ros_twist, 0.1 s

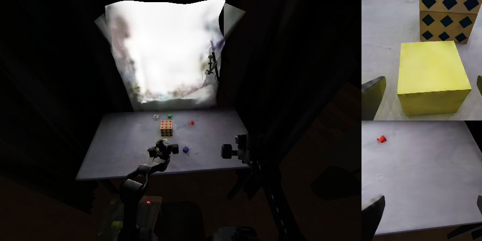R 351 -256 278, 78 -3 -63, -3 -100 0, 86. L 516 136 53, 86 13 -49, 15 -99 0, 86. Camera -50 36 877, 70 -2 -71, -1 -100 1

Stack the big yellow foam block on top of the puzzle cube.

right_twist: {linear: {x: 0.000, y: 0.000, z: 0.000}, angular: {x: 0.00, y: 0.00, z: 0.00}}
right_gripper: {position: 0.086}
left_twist: {linear: {x: 0.048, y: 0.008, z: -0.045}, angular: {x: 0.00, y: 0.00, z: 0.00}}
left_gripper: {position: 0.086}
